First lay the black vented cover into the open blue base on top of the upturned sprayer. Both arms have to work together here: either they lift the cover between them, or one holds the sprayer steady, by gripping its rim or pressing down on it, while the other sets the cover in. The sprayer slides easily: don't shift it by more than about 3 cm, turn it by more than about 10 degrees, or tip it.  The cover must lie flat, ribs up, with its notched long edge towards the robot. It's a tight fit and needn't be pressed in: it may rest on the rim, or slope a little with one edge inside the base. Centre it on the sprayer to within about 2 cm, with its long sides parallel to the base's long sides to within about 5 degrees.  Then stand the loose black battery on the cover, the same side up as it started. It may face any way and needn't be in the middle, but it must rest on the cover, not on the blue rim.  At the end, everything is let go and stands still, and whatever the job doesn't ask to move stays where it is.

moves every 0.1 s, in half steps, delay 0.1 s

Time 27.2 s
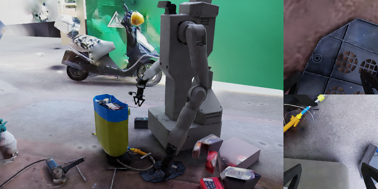C520 R490718771482595474466518592089e564633865 L529791618459591489432478570088e597654669

L486504557501508498500
L487504557501508498500
L491506559503508499500
L491504559503510497500
L490504556503510497500
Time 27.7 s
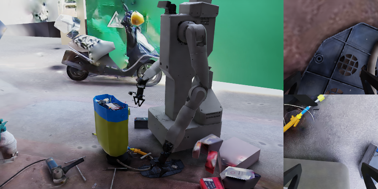C520 R490718771482595474466518592089e564633865 L524791629459591492437478574088e598655673

L491504554503508499500
L493504555501508498500e508506531
L499500544501506498500e512504526
L504500536
L511482523504504495500
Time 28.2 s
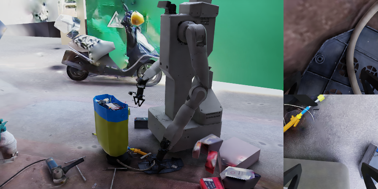C520 R490718771482595474466518592089e564633865 L521791640459591494441478578088e601655678

L514462514501506492500
L519470530501510481500
L529492549499512468500
L530502562501514462500
L519500575502514465500
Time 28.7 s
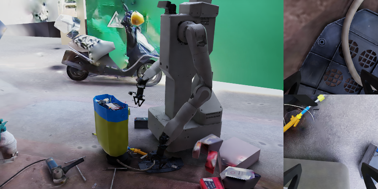C520 R490718771482595474466518592089e564633865 L527787646476597496443489582088e608655680

L512498572500512466500
L517500570498512465500
L513498569500510466500
L508498565499508468500
L500498547499504478500
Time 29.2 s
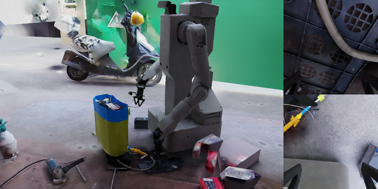C520 R490718771482595474466518592089e564633865 L534786662508600496451507587088e604656687

L500500540500504483500
L509500533498504482500e479502511
L514502526498502482500e481500506
L504500523500502487500
L503500516500502489500
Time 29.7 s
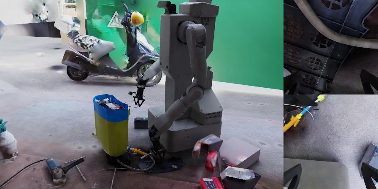C520 R490718771482595474466518592089e564633865 L536786671524597495455516588088e597657692

L499498515500502494500
L500500517500502494500
L505500517498502493500e491500495
L503500516499502491500
L503498510499502491500
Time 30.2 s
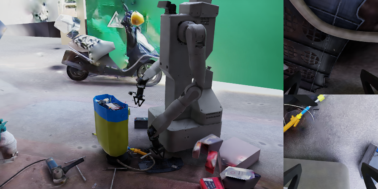C520 R490718771482595474466518592089e564633865 L537786675530595494457519588088e594657694

hold
L498498495
L500500496
hold
hold
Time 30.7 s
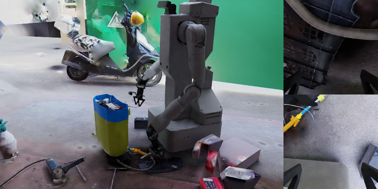C520 R490718771482595474466518592089e564633865 L537786676533594494458521588088e593657692

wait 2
L510502495501506498500
L521504491502510494500
L538506478503516491500
L549506460500520489500
L538510450497516490500
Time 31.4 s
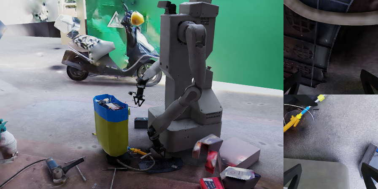C520 R490718771482595474466518592089e564633865 L541787677536593494467519593088e594657685

L525518460498510493500e484492458
L507518481
L491516495
L493510491499502502500
L497504486
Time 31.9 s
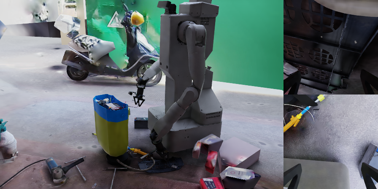C520 R490718771482595474466518592089e564633865 L547791670540591490474521594088e591655676

L512502474499508502500e506492462
L523500461499512502500e515488448
L528498442497514501500
L523498432495514502500
L521500444497514501500
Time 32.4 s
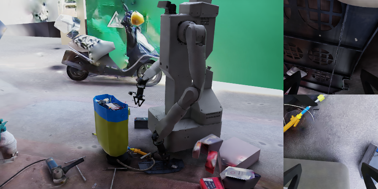C520 R490718771482595474466518592089e564633865 L550792664537592487483520596088e593653669

L519500454499514502500
L515498454499514504500e505484453
L511498453499514504500e501482451
L510496444499512502500
L508496437497512503500
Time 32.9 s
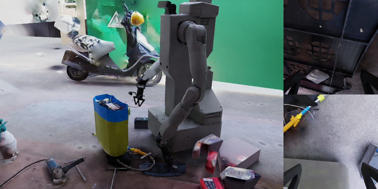C520 R490718771482595474466518592089e564633865 L555792654534593484495519598088e595650659

L509498441497512501500
L510500448497512501500
L507496469499510502500
L504490489e504486472
L496472494500504504500e513478458
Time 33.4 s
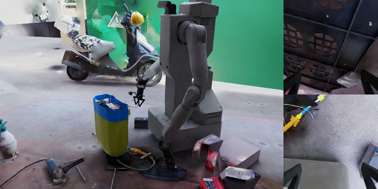C520 R490718771482595474466518592089e564633865 L558791643531593479504521598088e595647652

L482456485500506506500
L461466462498512512476
L451484448498516516476
L448494449498516518487
L443494453499516519481
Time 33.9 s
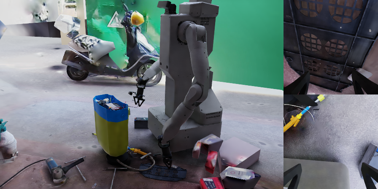C520 R490718771482595474466518592089e564633865 L550786637520595477511521597063e597642643

L440496450501518520480
L445496452502516518490
L443494447499516519481
L443494447499518519480
L447496453500518517490
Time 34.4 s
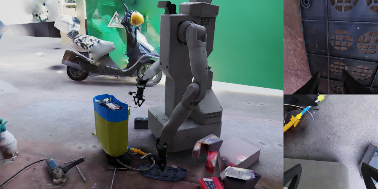C520 R490718771482595474466518592089e564633865 L536785626501597476522523595027e593639638

L468496471501508509500
L472496477502506507486
L473500480503508510486
L473500481501510509494
L478498479500508506500
